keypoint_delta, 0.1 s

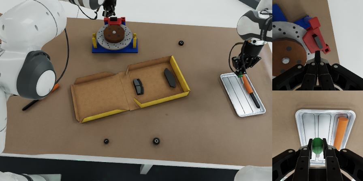R 522 753 528, 2 95 -30, 98 4 18, 22. L -91 674 817, 12 93 34, 34 -36 87, 0. Camera 837, 3 87 49, 100 -4 0

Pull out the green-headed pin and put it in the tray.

R508518490531501504487497496
